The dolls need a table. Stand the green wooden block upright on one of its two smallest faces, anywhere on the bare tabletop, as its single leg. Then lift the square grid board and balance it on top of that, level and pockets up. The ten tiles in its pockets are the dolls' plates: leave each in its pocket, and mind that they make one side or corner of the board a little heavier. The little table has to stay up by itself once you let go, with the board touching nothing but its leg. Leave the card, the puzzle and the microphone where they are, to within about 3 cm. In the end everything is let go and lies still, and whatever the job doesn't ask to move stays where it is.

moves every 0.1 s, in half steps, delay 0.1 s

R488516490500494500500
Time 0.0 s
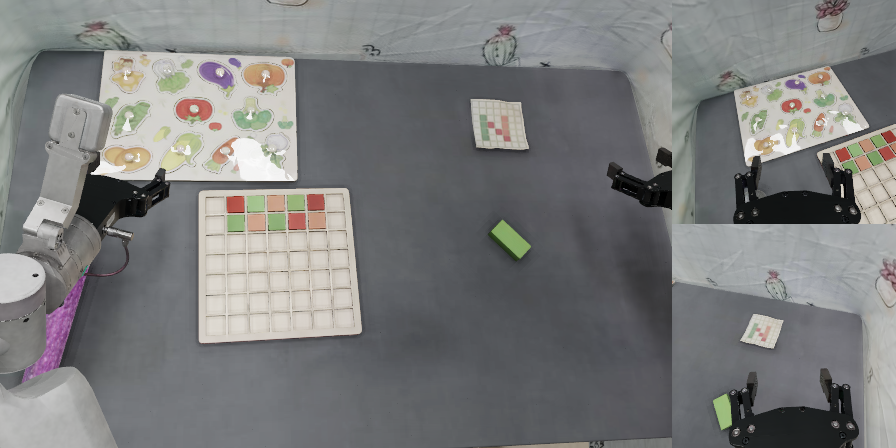C568 R624666338473557578594500533071e624662215 L464670328516559579598501479070e482663210

R475534479498486499500
R464552468496482499500
R462558463496480499500
R463556463494482500500
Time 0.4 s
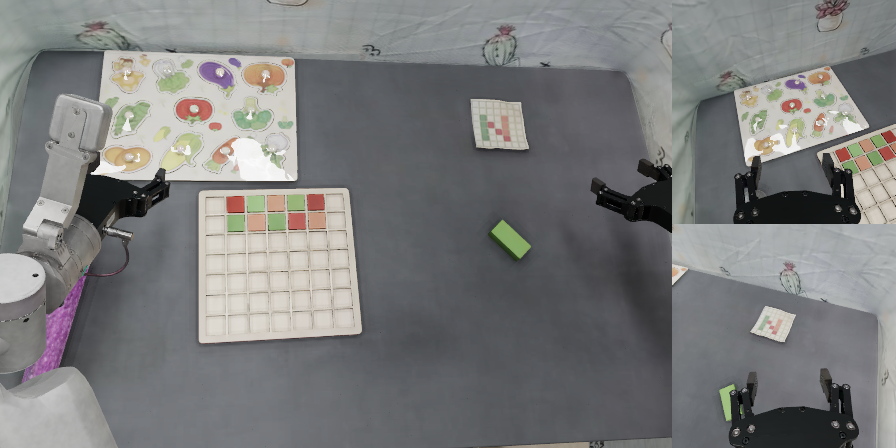C568 R619672334466557575591498542071e624661211 L464670328516559579598501479070e482663210

R465556464494482500500
R461556464496478499500
R463556463496480499500
R465552466496482499500
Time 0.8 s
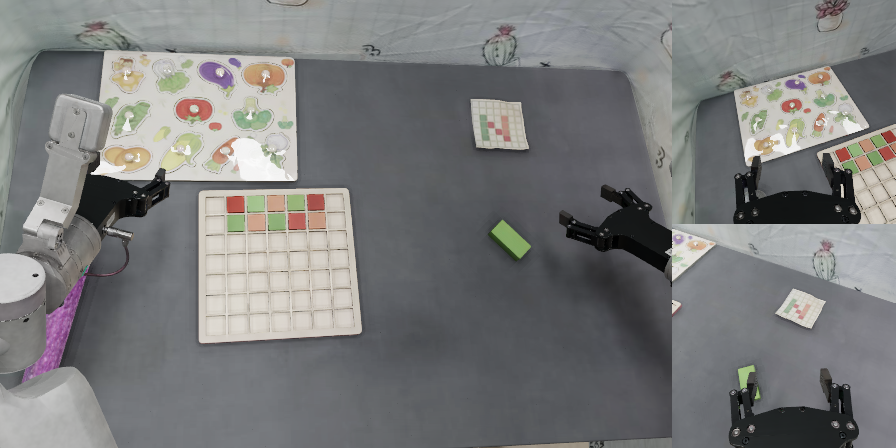C568 R612683327457559568584499554071e625660205 L464670328516559579598501479070e482663210

R470548469496484499500
R473540473496486499500
R480532477496488499500
R484524484498492499500
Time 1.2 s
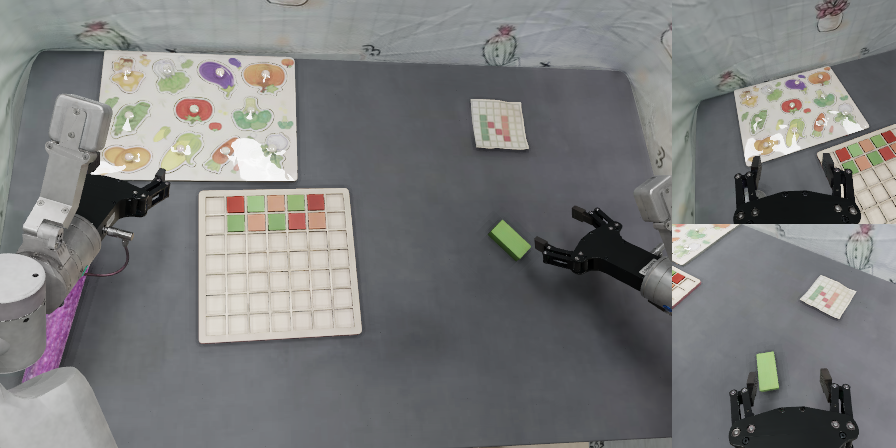C568 R606691322450560562578499563071e626660202 L464670328516559579598501479070e482663210

R489520488498494499500
R489518488498494499500e514494494
R491516489498494499500e516494495
R493514489
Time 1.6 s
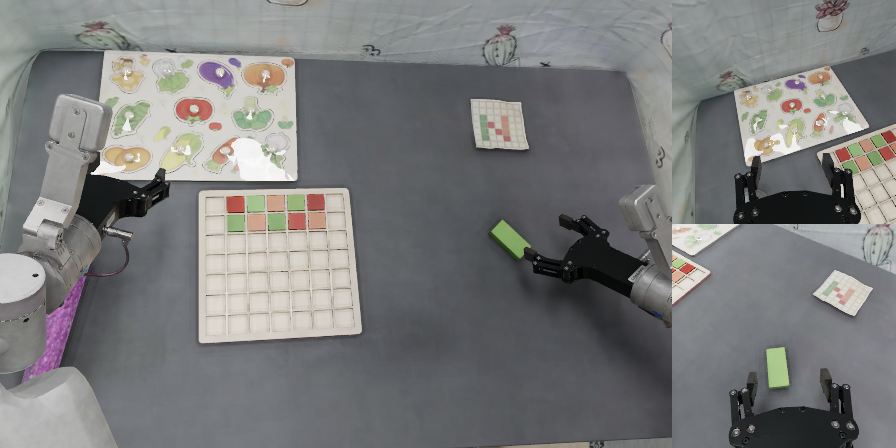C568 R603694320448561560575500566071e627659201 L464670328516559579598501479070e482663210

R492512491500496500500
R492512491500494500500
R492512491
R494510494
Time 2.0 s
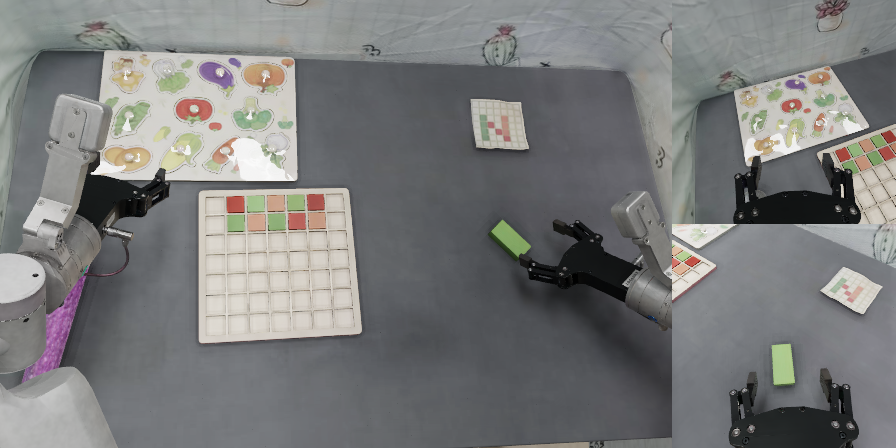C568 R602696318446561558573499568071e628658200 L464670328516559579598501479070e482663210

R495506494
R497504497
Re508498501
Re510498501
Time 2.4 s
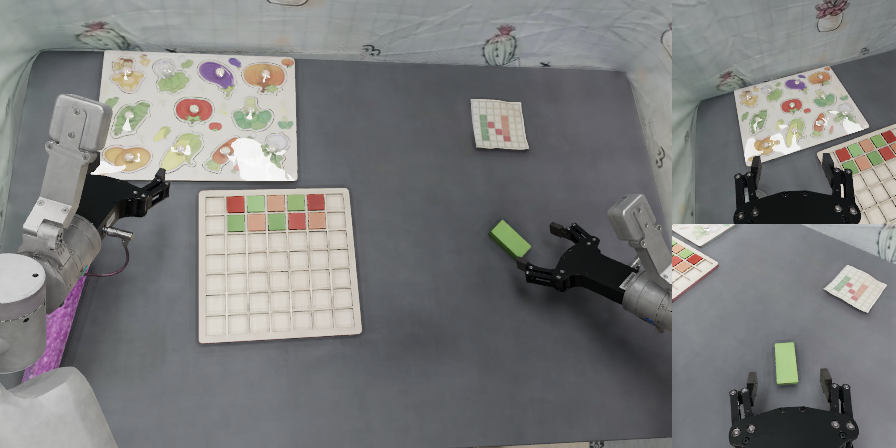C568 R601697318446561558573499569071e628658200 L464670328516559579598501479070e482663210

hold
hold
hold
R494518505498496499494
R488532513498494499494
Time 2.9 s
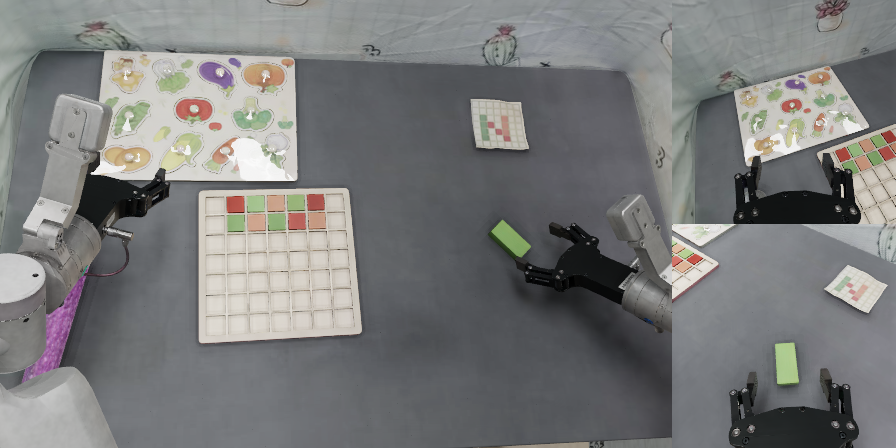C568 R601698318446562557572500569071e629658200 L464670328516559579598501479070e482663210

R488532517500496500488
R490526518502498501488
R491524514502500501488
R490522512500500500489
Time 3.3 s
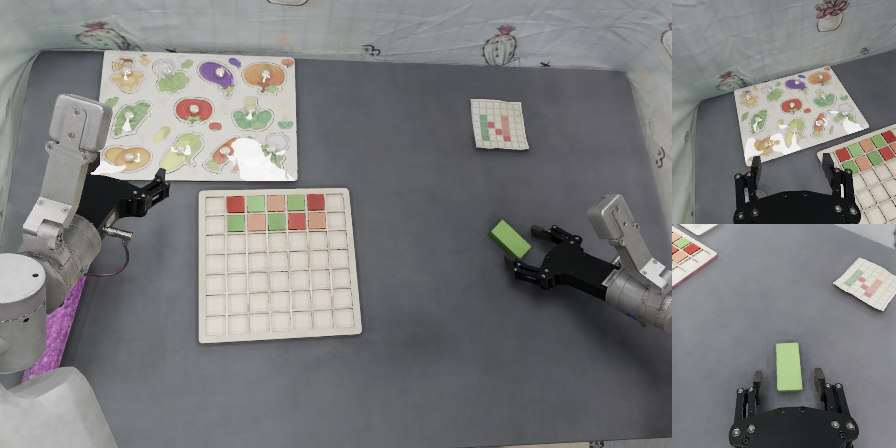C568 R599704320444562555571500571057e629659203 L464670328516559579598501479070e482663210

R494512506500500500488
R498502506502500501488
R501498504502500501488
R501498503502500501488
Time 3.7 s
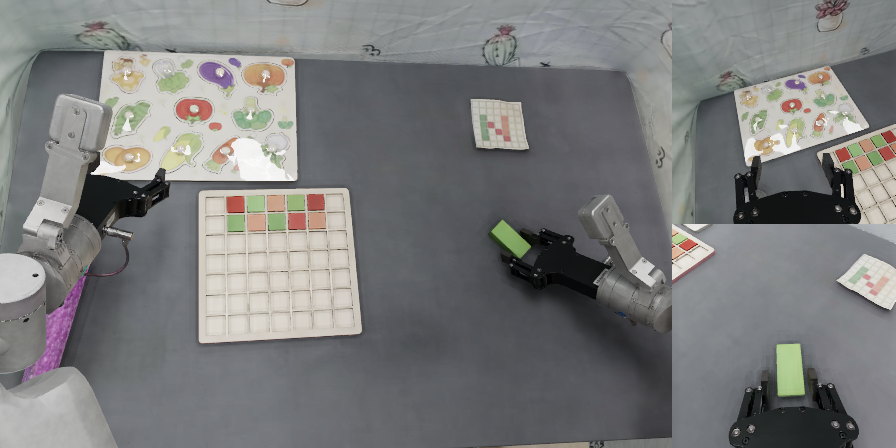C568 R598707321444562555570500571041e628659204 L464670328516559579598501479070e482663210

R501496504502500501488
R501498503500500500488
R501498503500500500488
R499500502500500500488
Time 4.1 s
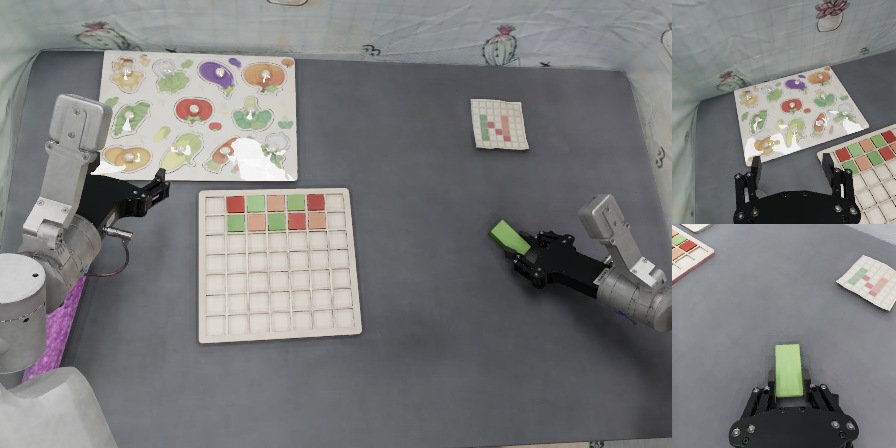C568 R598706321444562555570500571029e628659204 L464670328516559579598501479070e482663210

R500500500500500500494
R500500500500500500494
R500482500500500500494
R500464500500500500504
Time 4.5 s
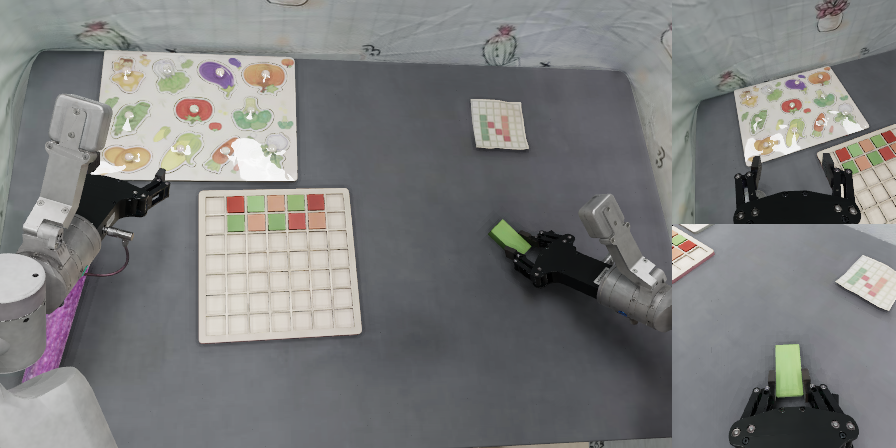C568 R598706321444562555570500571028e628659204 L464670328516559579598501479070e482663210

R500454500
R501456498
R501474498
R501492498
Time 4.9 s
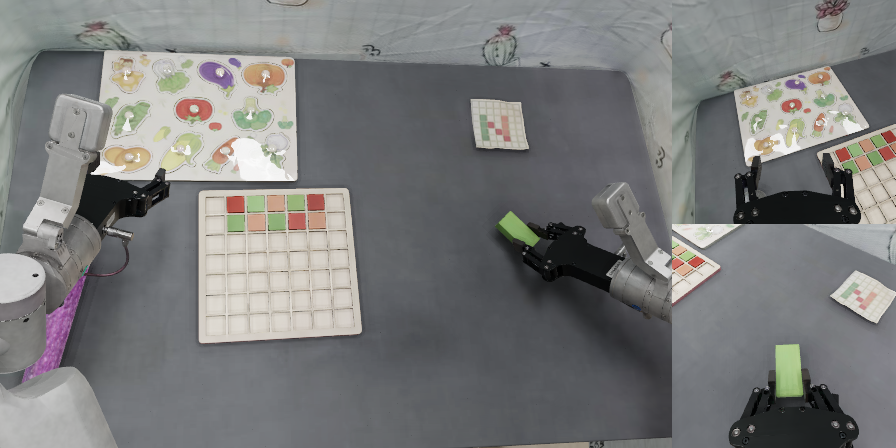C568 R598698321444561556570500571028e629659204 L464670328516559579598501479070e482663210

hold
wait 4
R499500502501498498500e500500500
R492500506506494494500e501500504
R481496513513486485500e501502509
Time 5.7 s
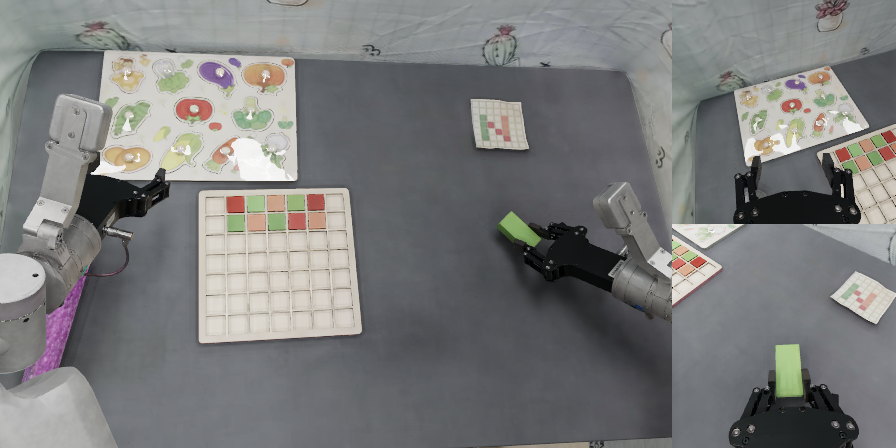C568 R598698321444562555570499572028e630659204 L464670328516559579598501479070e482663210

R472494516517480478500e501502515
R460488521524472472500e503502522
R451486522529464467500e504502527
R442482524533458462500e505502531
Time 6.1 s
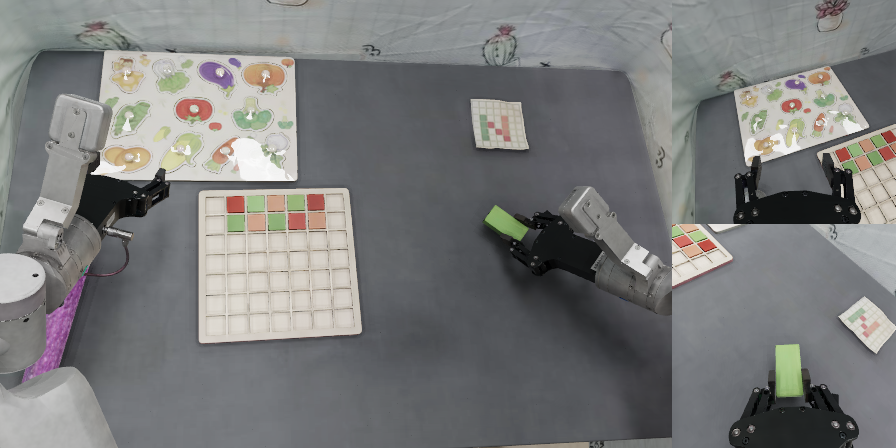C568 R592697324446564555555477580028e630659207 L464670328516559579598501479070e482663210

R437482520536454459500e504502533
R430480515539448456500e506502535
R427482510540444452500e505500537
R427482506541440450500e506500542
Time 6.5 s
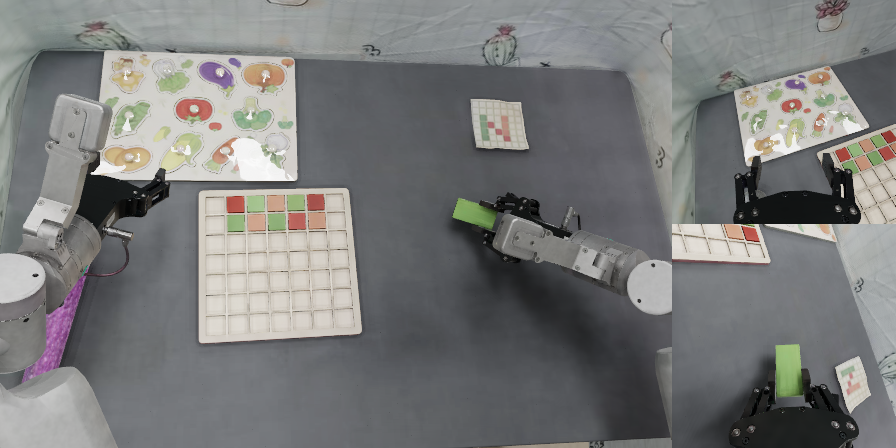C568 R579695327448566554513444582028e631659213 L464670328516559579598501479070e482663210

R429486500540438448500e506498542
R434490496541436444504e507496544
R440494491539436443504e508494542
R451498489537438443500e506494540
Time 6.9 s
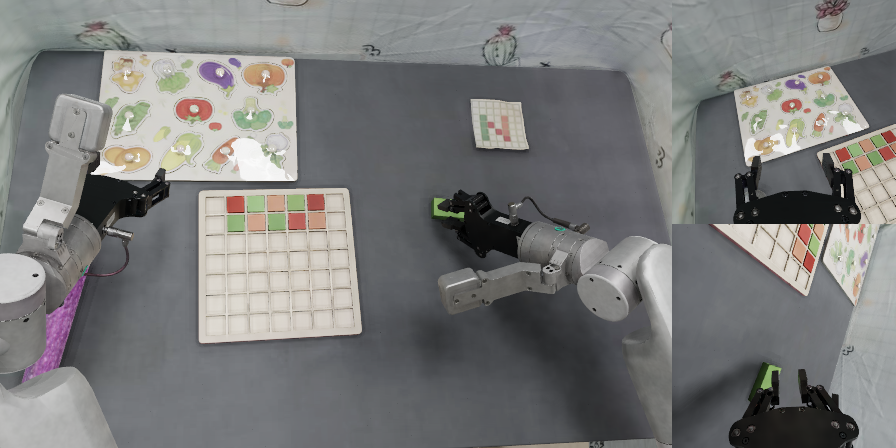C568 R566693326452572551455430556020e632659221 L464670328516559579598501479070e482663210

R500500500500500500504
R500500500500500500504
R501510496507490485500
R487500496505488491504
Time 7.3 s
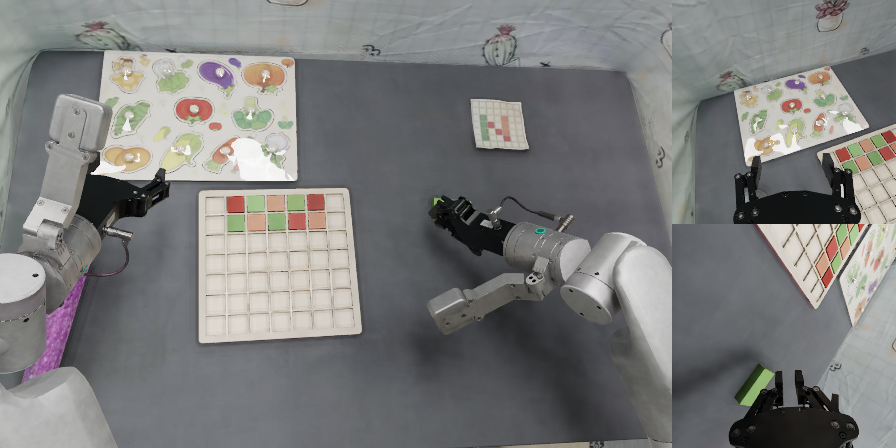C568 R563694325455574550438434542013e632659223 L464670328516559579598501479070e482663210

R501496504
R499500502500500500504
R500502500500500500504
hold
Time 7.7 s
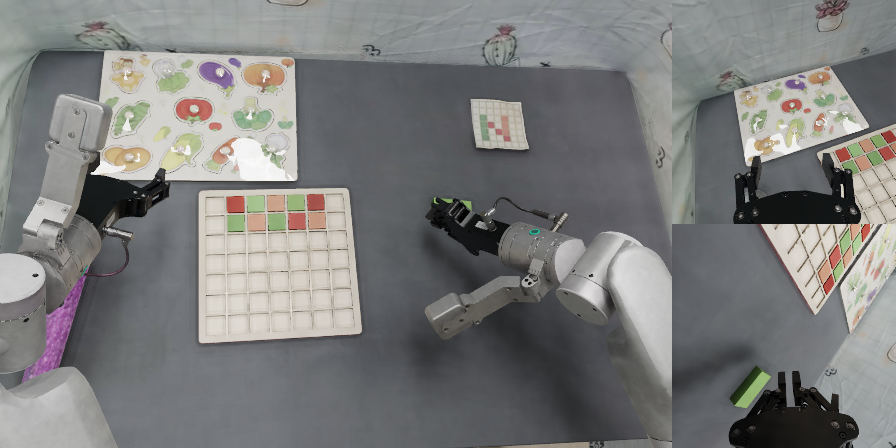C568 R563693325455574550436434540006e633659224 L464670328516559579598501479070e482663210

R500500500500500500504
R500500500500500500504
hold
R500500500500500500504
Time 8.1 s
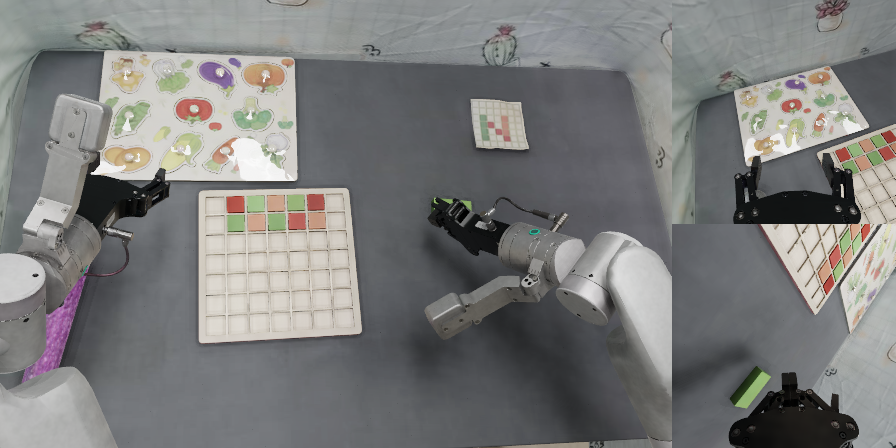C568 R563693325455574550436434540000e632659224 L464670328516559579598501479070e482663210

hold
R504502501495504503540
R506502502491508508540
R510500507485512514540
R514500509480516517540
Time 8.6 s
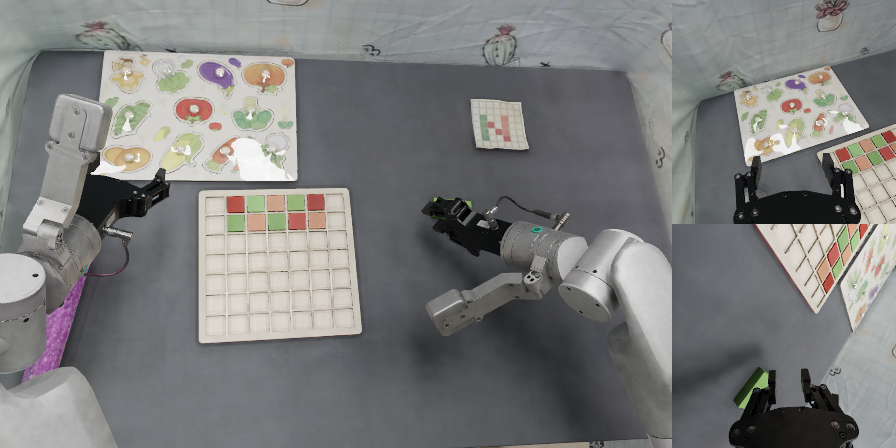C568 R563694325454575548440434545034e632659224 L464670328516559579598501479070e482663210

R517500512477520518530
R515500511475520519518
R517500514475520519505e510494522
R517498514477520520500e518490523
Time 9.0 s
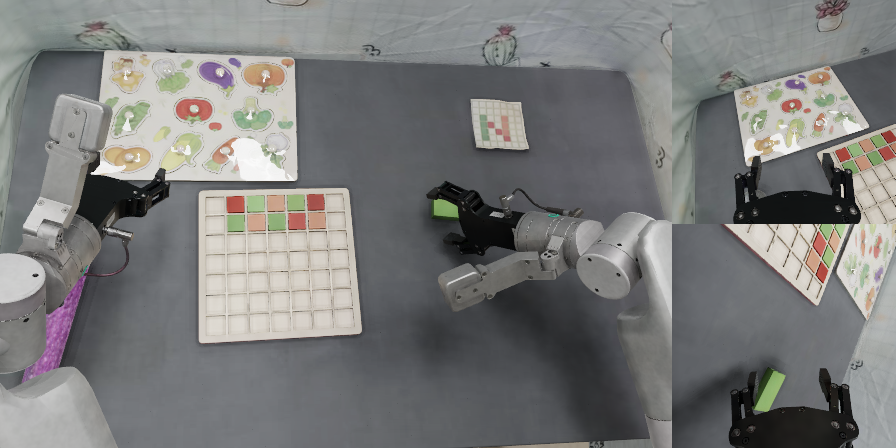C568 R566695326449576541456436564070e629660226 L464670328516559579598501479070e482663210

R523502514477520518500
R522502511475520519500
R517500512475520519500e515490519
R517498514477520520500e525486521
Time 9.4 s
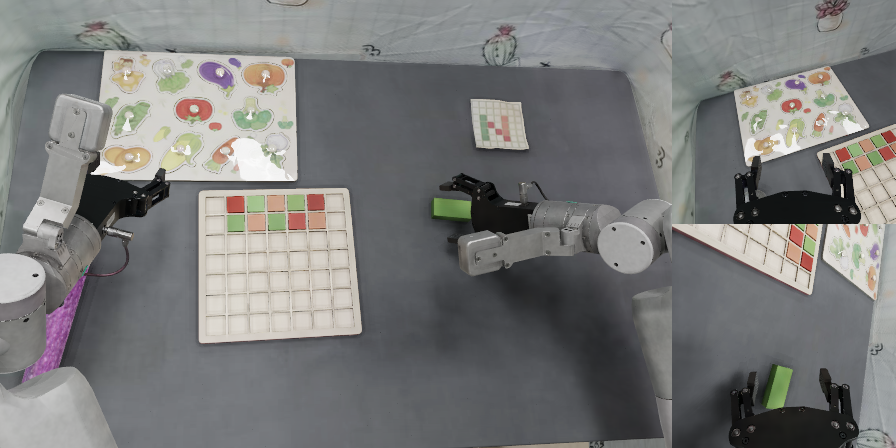C568 R569695328444575535475445579070e630659229 L464670328516559579598501479070e482663210

R523502514476520515500
R522502511476520517500
R517498512477520520500e520488517
R517500512477520520500e530482518
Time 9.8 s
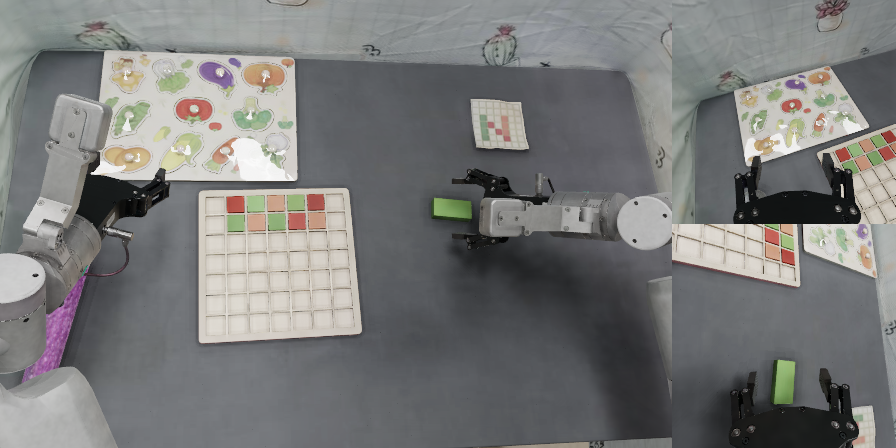C568 R572695330438572530494458590070e633657232 L464670328516559579598501479070e482663210

R525504512476520515500
R522502511476520517500
R515500511475520519500e516488516
R513500511477518518500e525482514
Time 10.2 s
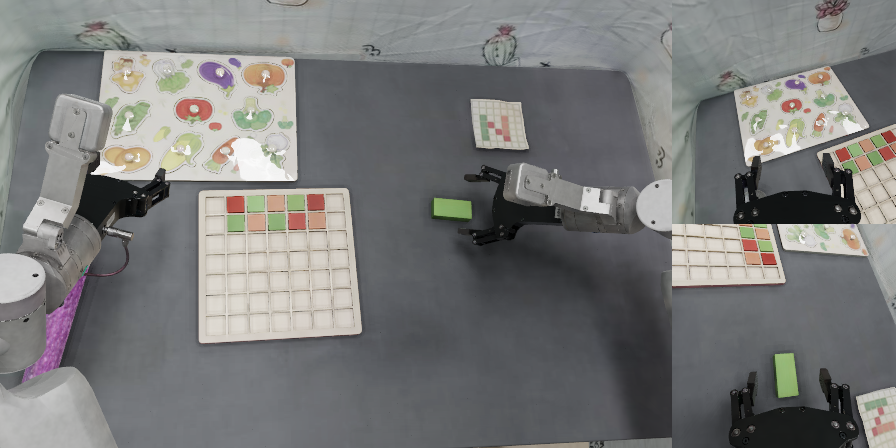C568 R576696332432568527512475596070e636655235 L464670328516559579598501479070e482663210

R518504508487510508500
R515502507489510509500
R510498507484512512500
R508498507484512512500e522484511
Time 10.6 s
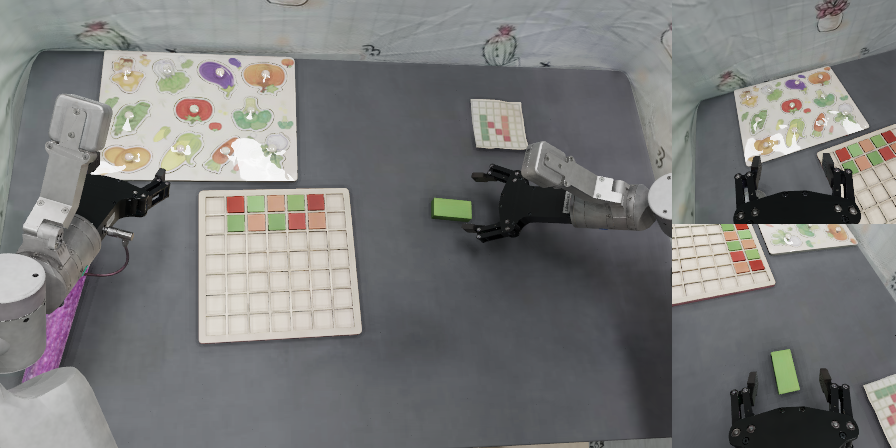C568 R578696333428565525523488597070e639653237 L464670328516559579598501479070e482663210

R506498508488510511500e528480511
R517504505489508507500
R510500503494506505500
R503498503
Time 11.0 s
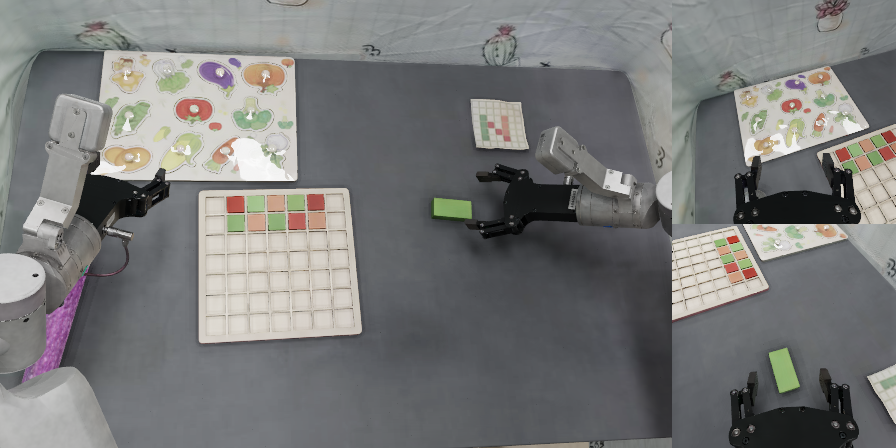C568 R580696334425562524530498595070e641651238 L464670328516559579598501479070e482663210

hold
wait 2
R496518501498500499494
R491534503500500500494
R488538505500500500488
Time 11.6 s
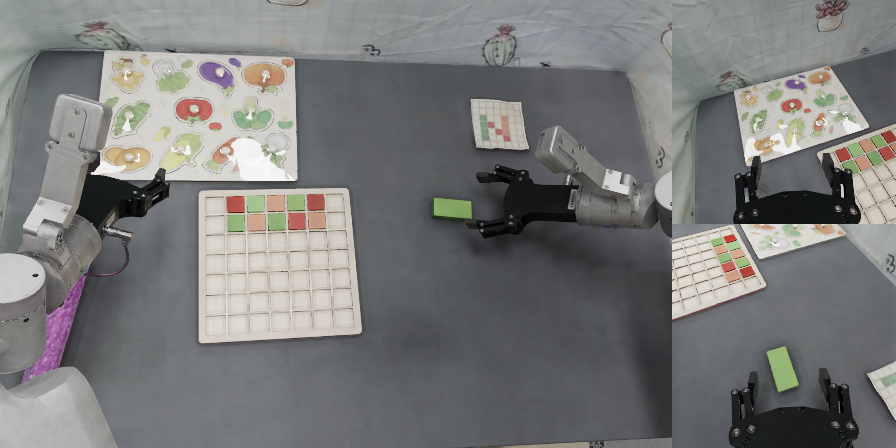C568 R580698334425562525531499595067e641651238 L464670328516559579598501479070e482663210

R489532503500500500488e503494511
R488524505500500500491e506492513
R495524503
R497512503500498500488
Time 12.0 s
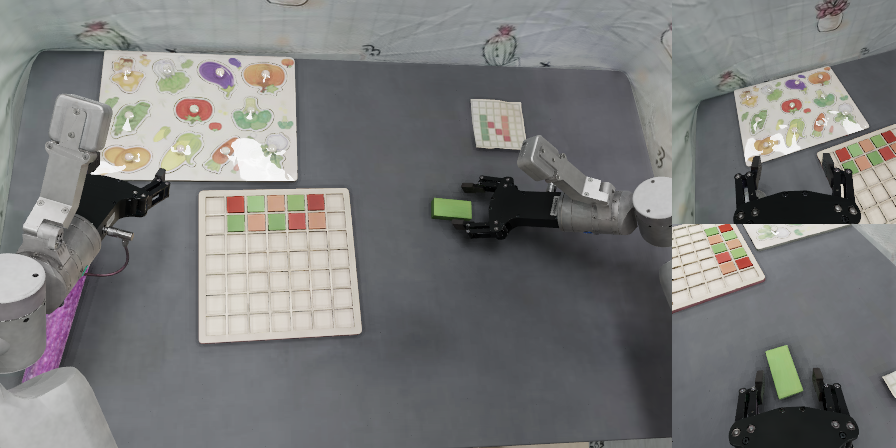C568 R577705335425562525531499595055e640651240 L464670328516559579598501479070e482663210

R496504501500498500494
R497498501500500500488
R497498501500500500488
R499498502502500501488
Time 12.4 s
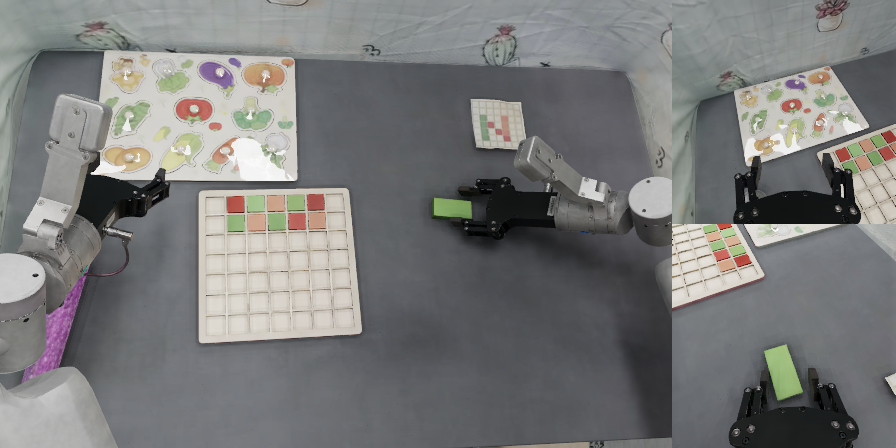C568 R577706335425562524530499595042e640651240 L464670328516559579598501479070e482663210

R500500500502500501488
R500500500500500500488
R500500500500500500488
R500500500500500500494
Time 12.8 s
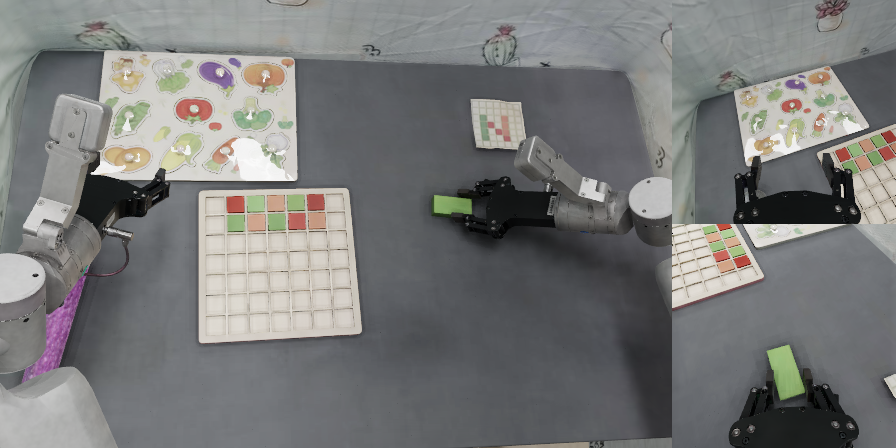C568 R577706335425562525530499595033e640651240 L464670328516559579598501479070e482663210

R500500500500500500494
R495476496500500500494
R491450495500500500504
R489436494
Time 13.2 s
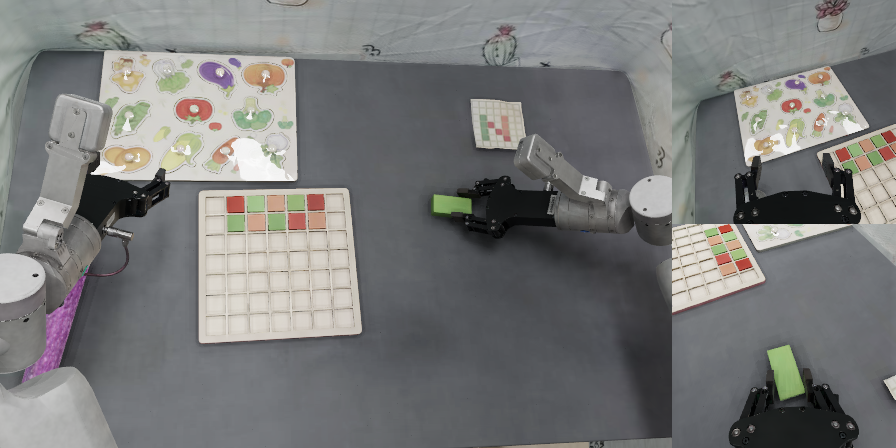C568 R576703335425562525531499595033e640651240 L464670328516559579598501479070e482663210

R490436493
R495462494e523486501
R501488498e518488504
R506502502
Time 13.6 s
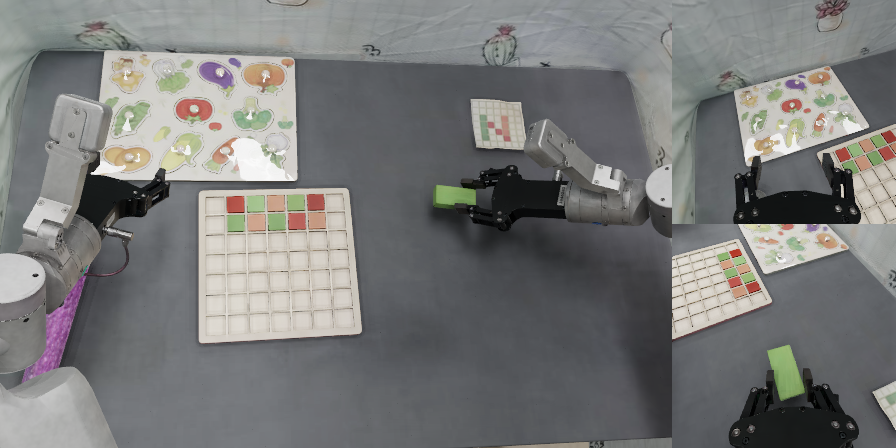C568 R574693333425561525530499595033e643650239 L464670328516559579598501479070e482663210

hold
hold
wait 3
R500500500503498499500e500500500
R499502502506496495500e500500500
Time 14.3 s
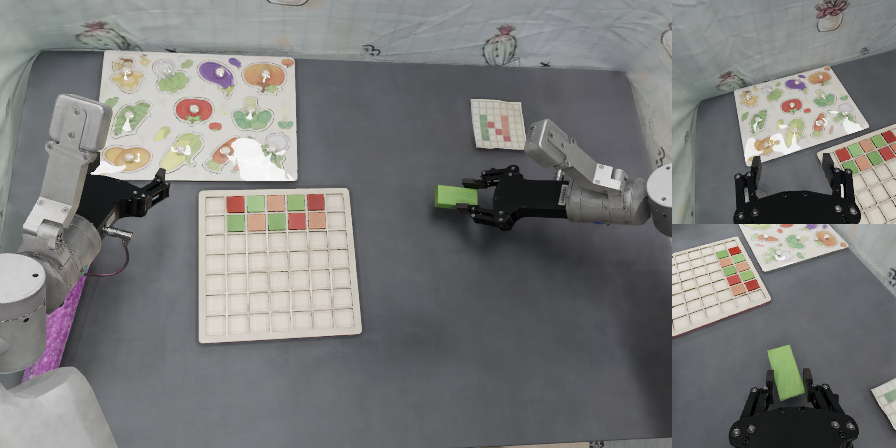C568 R575693334425562525530499595033e644649239 L464670328516559579598501479070e482663210

R501508504512494489500e500500500
R500508506520490483500e501500498
R499508508527486481500e499502496
R499508508530482478500e499502496
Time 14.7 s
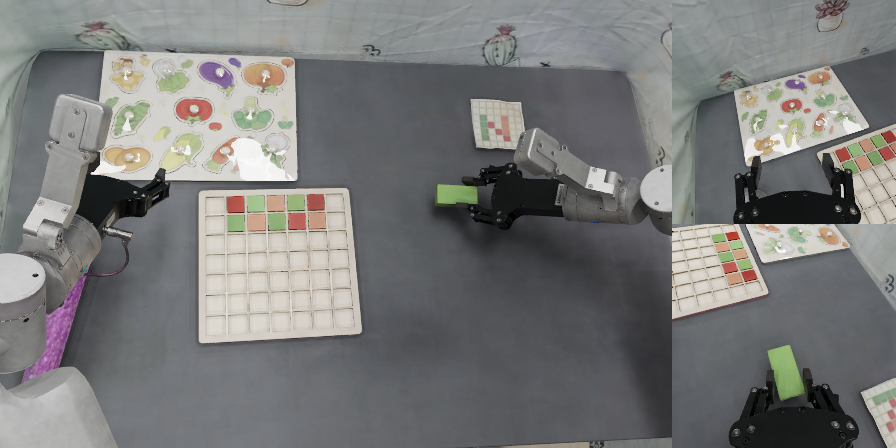C568 R575695335430565528524485596033e644649239 L464670328516559579598501479070e482663210

R498508508534480473500e500502494
R491504508538476472500e498504493
R488500505543470472500e499504491
R484496503543468470500e498504493
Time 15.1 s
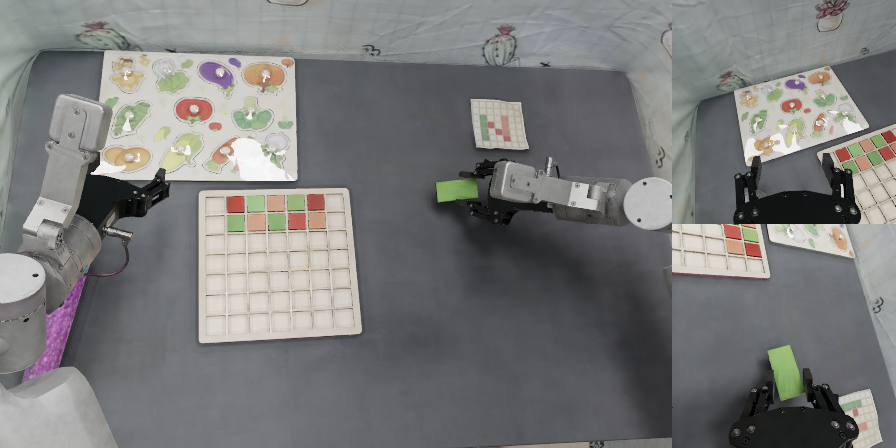C568 R575696338438570536504457590033e644649239 L464670328516559579598501479070e482663210

R479492500544464468500e498504493
R474488496546460466500e498504493
R471486493546458466500e499504491
R467488485544456468500e499504491
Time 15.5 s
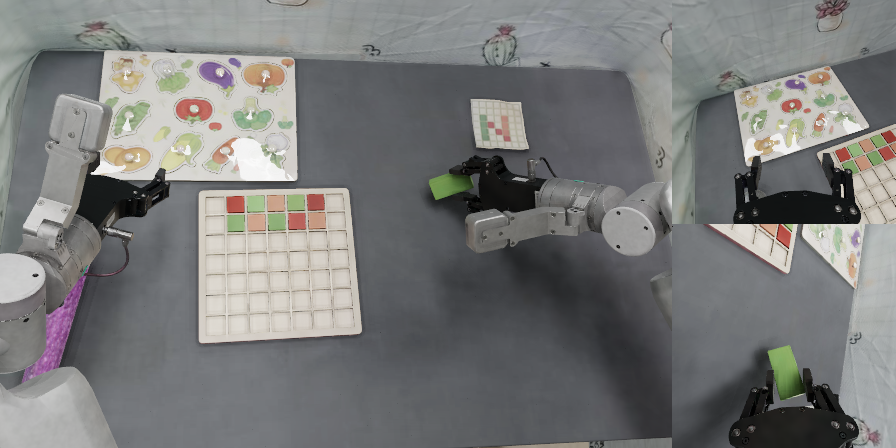C568 R572694339445571544468433567032e644650237 L464670328516559579598501479070e482663210

R464488480542454467500e498504493
R466488475538454466500e498504493
R467490471536456465500e498504493
R468492469534456467500e499502491
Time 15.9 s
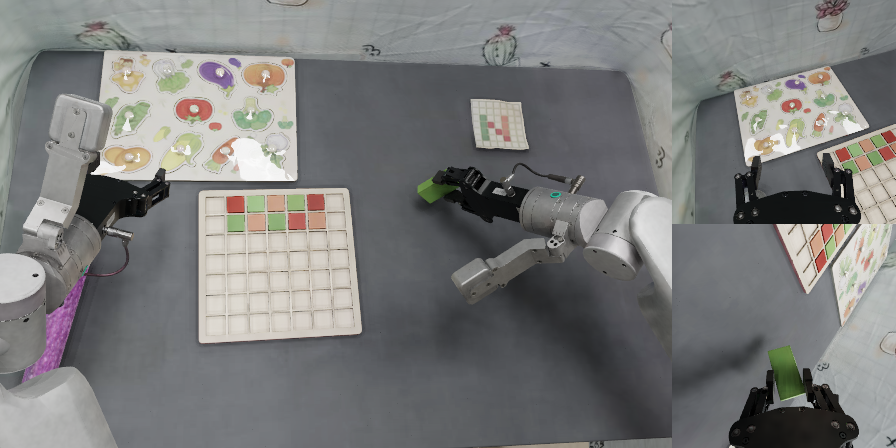C568 R566691336448571549434431530032e644650236 L464670328516559579598501479070e482663210

R472496464529456467500e499502491
R479498466527460467500e499502491
R483500467524464470500e499502491
R487502469522468471500e498502493
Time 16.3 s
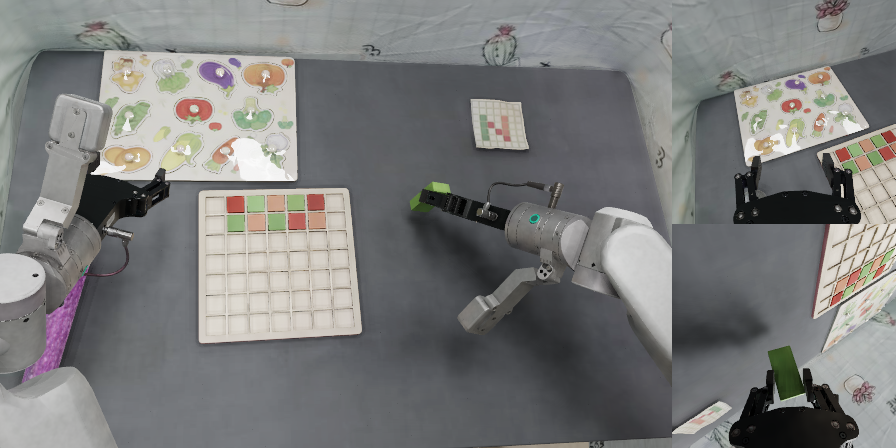C568 R562691330452572549415448493032e644651235 L464670328516559579598501479070e482663210

R492502472517472472500e500502494
R495504475514474475500e499502496
R498502480513480479500e499502496
R499502483509484484500e499502496
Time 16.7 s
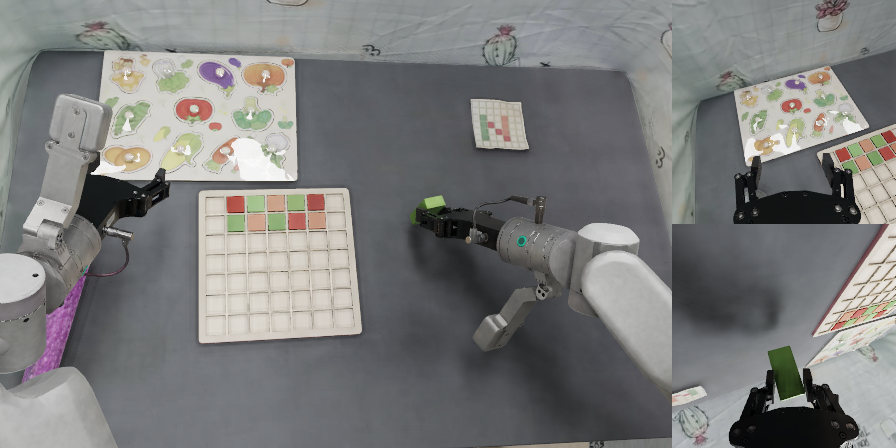C568 R561691325457575550410468470032e644651234 L464670328516559579598501479070e482663210

R500502487506488487500e499502496
R502500494502494492500e499502497
R499500496e499502497
hold
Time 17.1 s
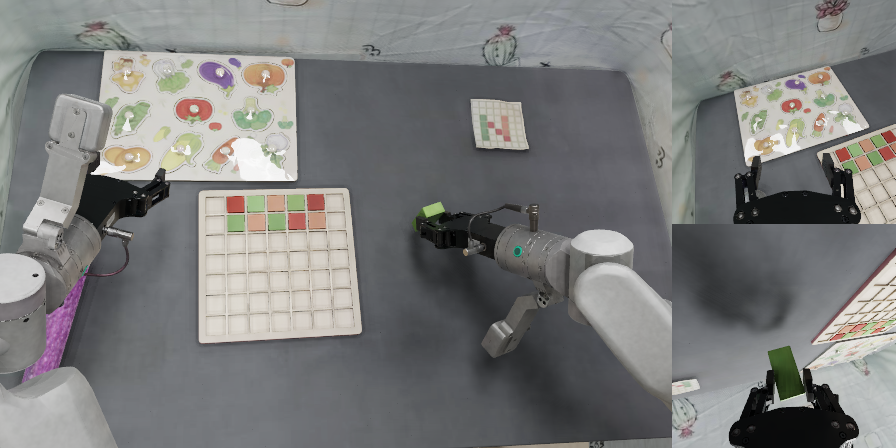C568 R562692323459577549410476463032e643651234 L464670328516559579598501479070e482663210

hold
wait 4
R500514500
R500526500
R501530498
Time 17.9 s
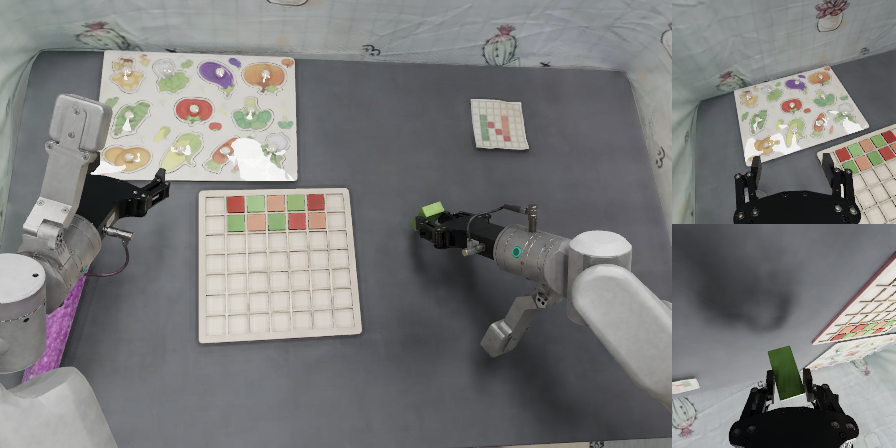C568 R561693323459576550410476463032e643651234 L464670328516559579598501479070e482663210

R503524499
R501520498e511492504
R501518498e511492504
R502514501
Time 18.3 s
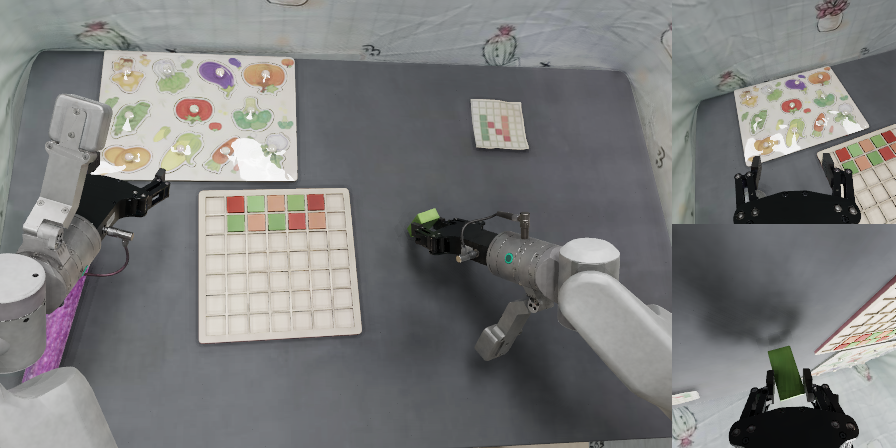C568 R561697323459577549410476463032e644651234 L464670328516559579598501479070e482663210

R501508503
R501508503
R501512503
R501510503
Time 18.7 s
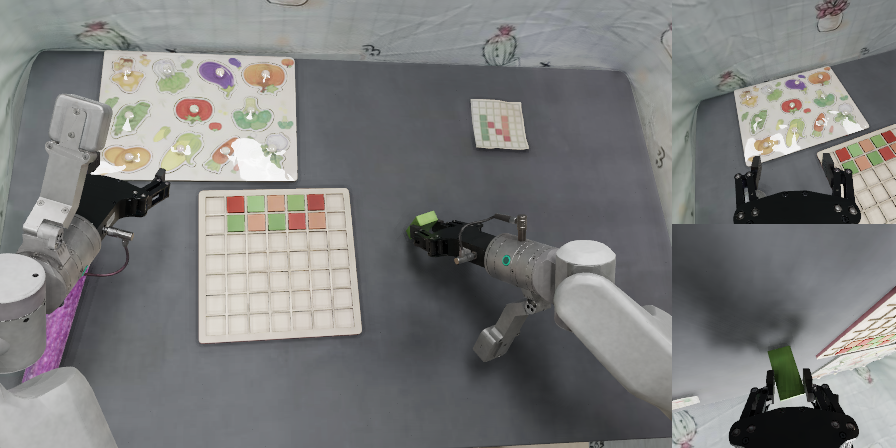C568 R561699323459577549410476463032e645650234 L464670328516559579598501479070e482663210

R502506501500500500526
R502502501502500501526
R502502501500500500519
R501502498500500500505
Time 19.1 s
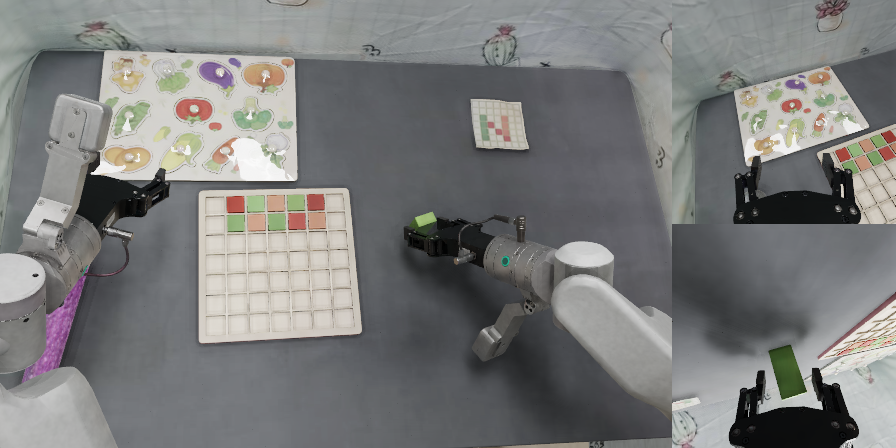C568 R562700323459576550410476463055e645650234 L464670328516559579598501479070e482663210

hold
hold
hold
hold
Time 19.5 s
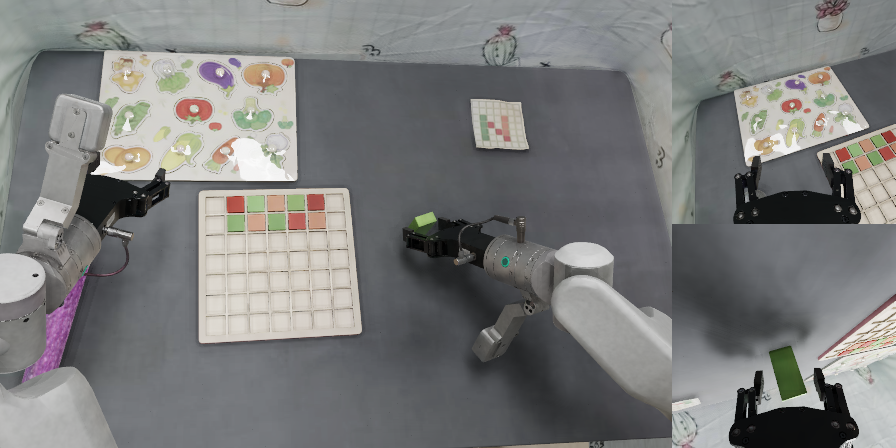C568 R562700323459576550410476463057e645650234 L464670328516559579598501479070e482663210

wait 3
R501472498500506500500 L512508502496508505500
R501442498500510500500 L525516502493514508500
R519438506500516500500 L535522503489520513500
R543450516503522497500 L541524505487524515500
R541466515503518497500 L534518505490520512500
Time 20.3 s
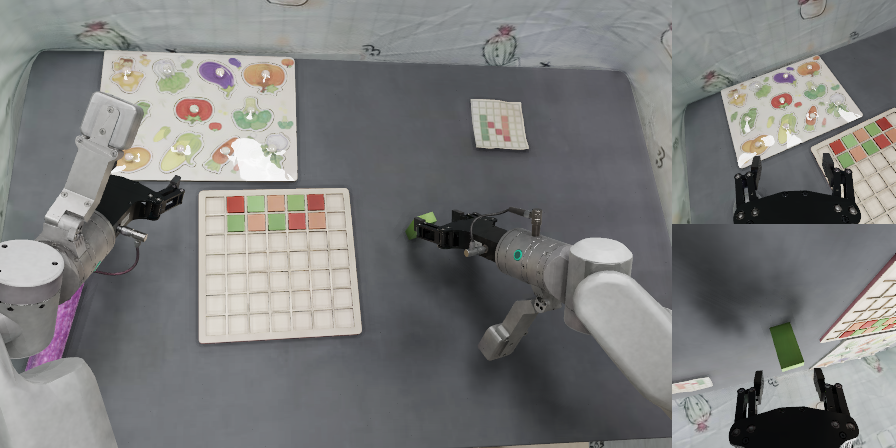C568 R565691324465577554407478471057e644651232 L470674328520565574595506468070e477662210

R545482516501516496500e511494499 L530518503493518510500
R560492523502520494500e515490499 L532522504490518512500
R572492529504522493500 L536522505490518512500
R548494520502514494500 L526514504493512508500
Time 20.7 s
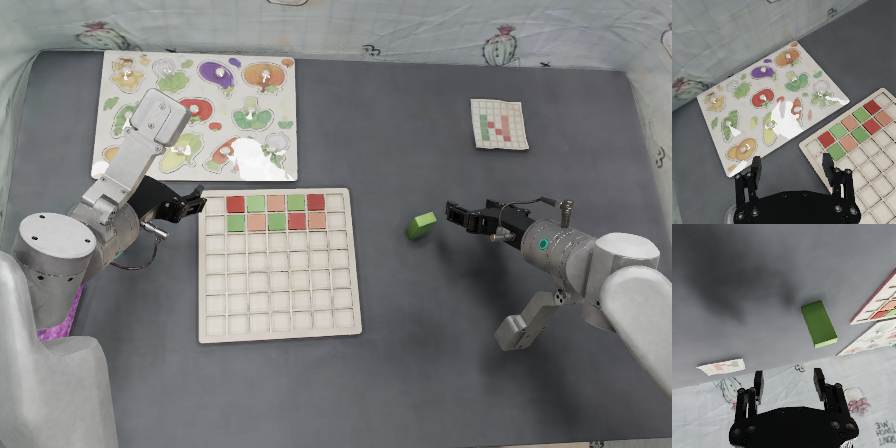C568 R576687328475577559403481484057e645651231 L476678329524571566589511456070e471660213

R549498518502514494500 L527516502493514508500e467486512
R562496524502520494500 L533520502490516512500e460482519
R575496528502524492500 L535524503489518513500
R549498518501516496500 L526516504493512508500
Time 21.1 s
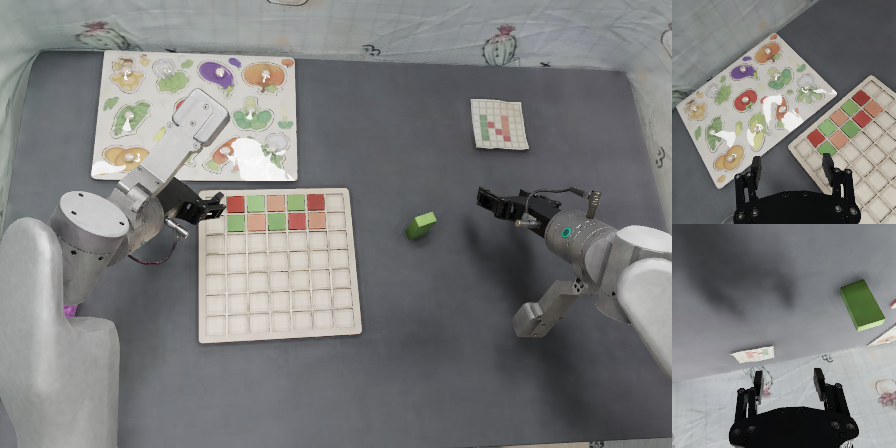C568 R588686333486576563401486496057e646650230 L483682329526577559583514446070e465657216

R549498518502514494500 L526516504493512508500
R562496524502520492500 L535522503492516512500
R573494527502524492500 L541524503489518513500
R548494522501516496500 L528516503493512508500e475482526
